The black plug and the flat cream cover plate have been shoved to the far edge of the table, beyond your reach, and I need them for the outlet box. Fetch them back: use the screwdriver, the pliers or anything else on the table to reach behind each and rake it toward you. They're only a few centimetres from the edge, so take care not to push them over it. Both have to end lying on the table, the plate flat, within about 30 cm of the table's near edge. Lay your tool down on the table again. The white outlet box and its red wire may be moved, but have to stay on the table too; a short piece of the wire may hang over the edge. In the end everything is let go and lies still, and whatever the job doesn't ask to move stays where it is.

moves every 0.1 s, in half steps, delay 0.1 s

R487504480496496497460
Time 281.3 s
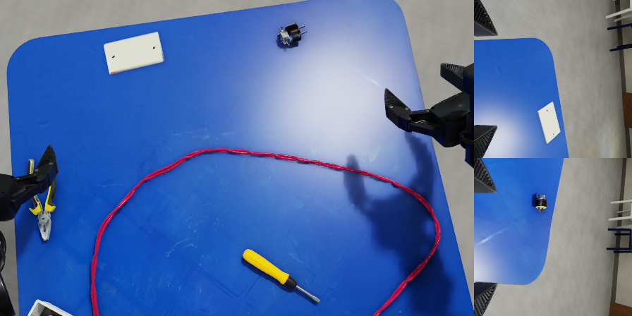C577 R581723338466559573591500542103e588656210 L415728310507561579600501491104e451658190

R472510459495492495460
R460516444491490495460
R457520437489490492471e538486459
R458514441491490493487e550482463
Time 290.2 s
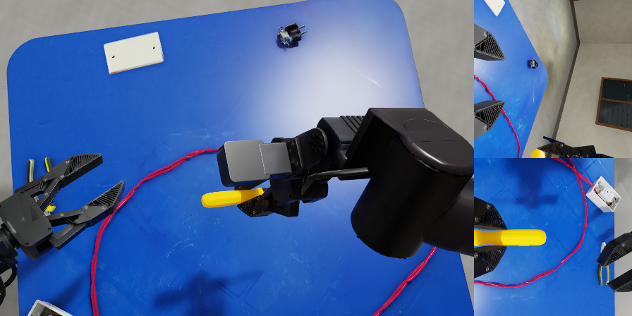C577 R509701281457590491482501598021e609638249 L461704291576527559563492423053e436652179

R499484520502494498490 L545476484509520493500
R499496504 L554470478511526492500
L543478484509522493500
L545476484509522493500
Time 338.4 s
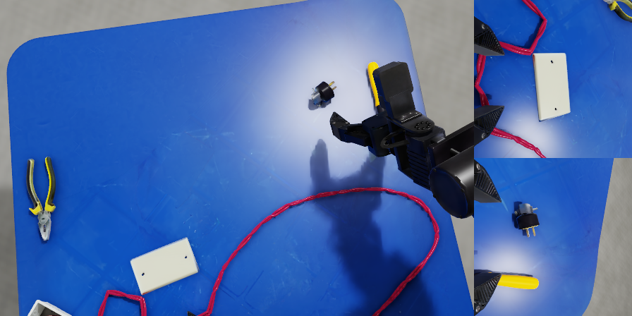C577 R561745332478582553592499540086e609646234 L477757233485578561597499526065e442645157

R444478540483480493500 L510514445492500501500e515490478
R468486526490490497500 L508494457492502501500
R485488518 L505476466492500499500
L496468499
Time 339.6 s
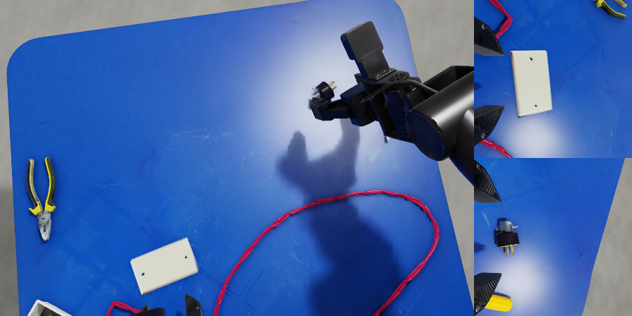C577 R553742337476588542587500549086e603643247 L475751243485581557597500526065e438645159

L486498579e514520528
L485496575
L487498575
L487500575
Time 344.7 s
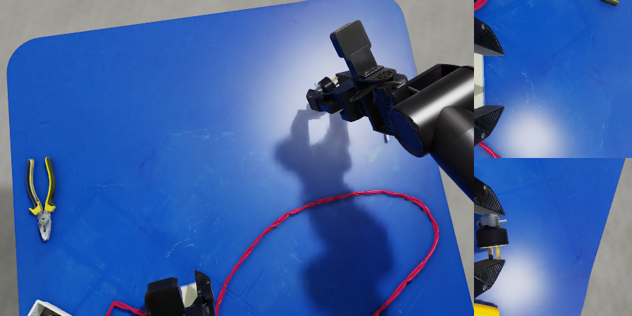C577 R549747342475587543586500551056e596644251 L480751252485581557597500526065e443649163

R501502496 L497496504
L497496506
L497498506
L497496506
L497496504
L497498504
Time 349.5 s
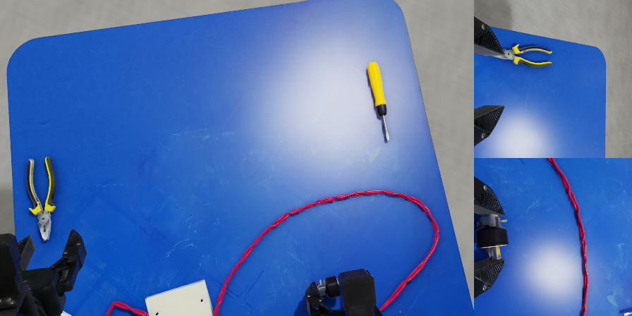C577 R550756250493587549599500515056e606642180 L431725268491577563599500514065e405624166

R495512503
R493510503
R493504503500500502524e489504494
R493500503500500502524
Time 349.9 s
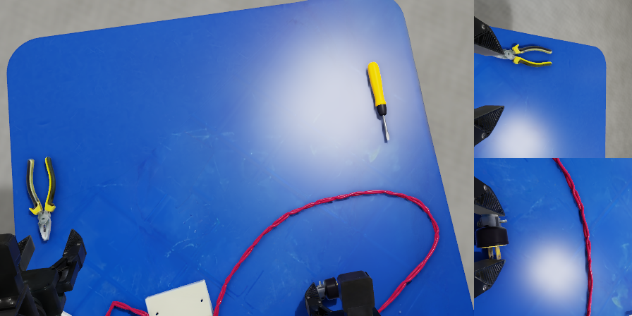C577 R549758249493587549599500515057e605642180 L431725268491577563599500514065e405624166

R498500502500502500521
R498500500500500500509
hold
hold
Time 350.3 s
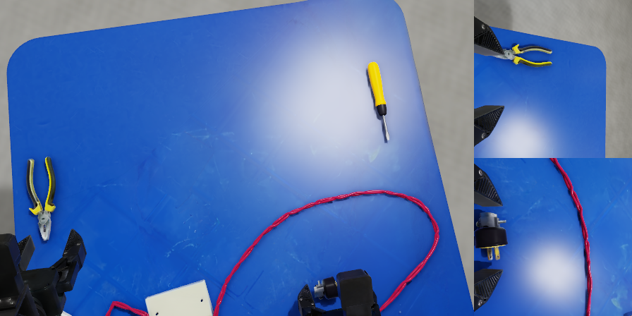C577 R549758250493587549599500514079e604643179 L431725268491577563599500514065e405624166

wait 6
R498484500
R498468500
R507450505502500500500
R515440510
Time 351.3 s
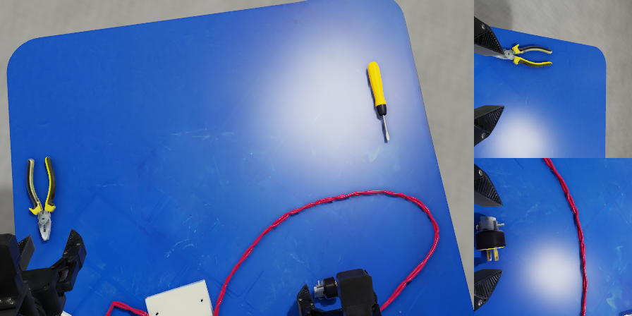C577 R548753250492587549599501515079e606641179 L431725268491577563599500514065e405624166

R528434526506500501500
R539432540512500502500
R552436548512502500500
R555438553512502500500
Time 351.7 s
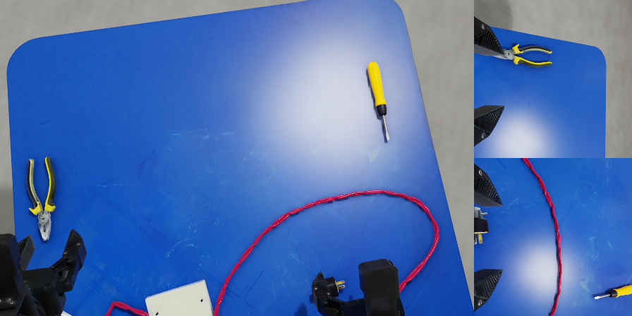C577 R554740256491584554599501515079e615635178 L431725268491577563599500514065e405624166

R553442552514500500500
R546450545512500502500e531470498
R527474522e513482494
R511492508
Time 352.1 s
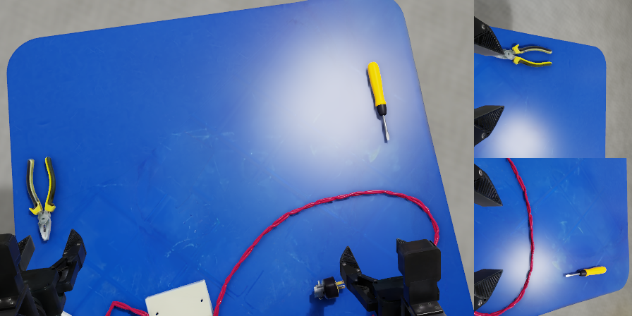C577 R563729266491579561599501514079e622629179 L431725268491577563599500514065e405624166

hold
hold
hold
hold
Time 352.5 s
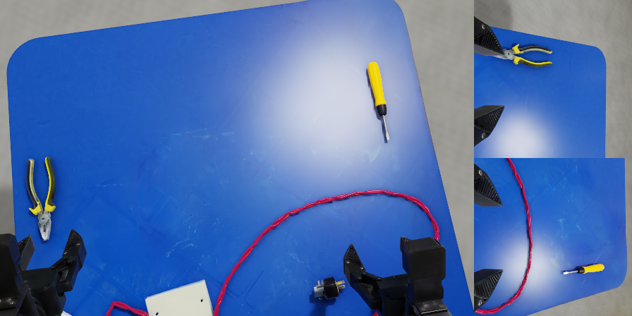C577 R564729266491579561599500514079e622629178 L431725268491577563599500514065e405624166

hold
hold
hold
hold
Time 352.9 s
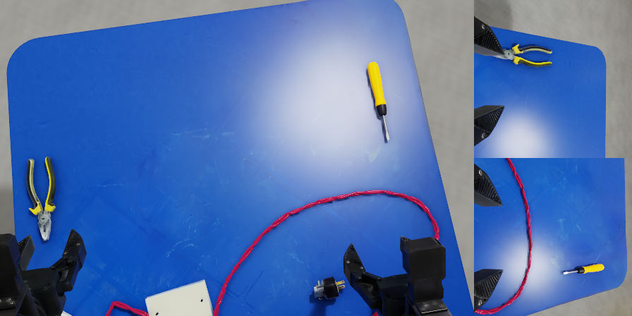C577 R564729266491579561599500514079e622629178 L431725268491577563599500514065e405624166

hold
hold
hold
hold
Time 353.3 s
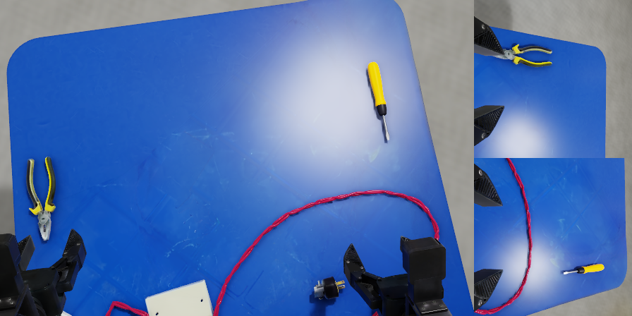C577 R564729266491579561599500514079e622629178 L431725268491577563599500514065e405624166

hold
hold
hold
hold
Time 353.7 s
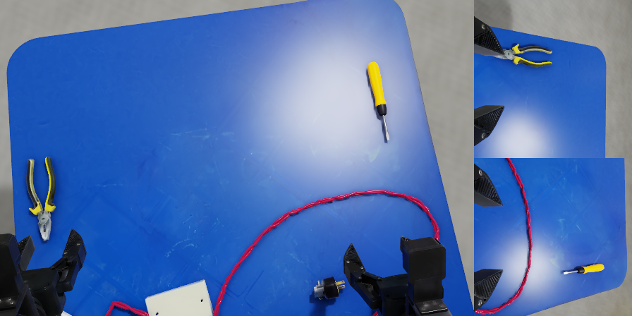C577 R564729266491579561599500514079e622629178 L431725268491577563599500514065e405624166

done
